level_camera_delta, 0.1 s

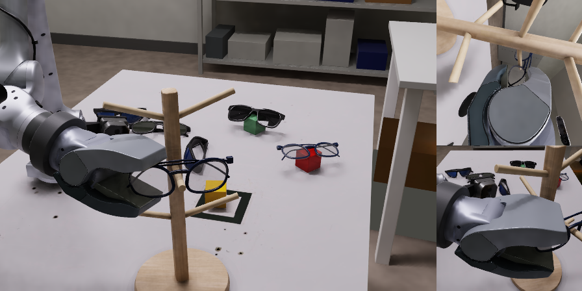R -93 367 568, 86 23 -45, 29 -95 7, 48. Camera 594, 0 48 88, 100 0 0

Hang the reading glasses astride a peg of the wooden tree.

R500502501500500500489
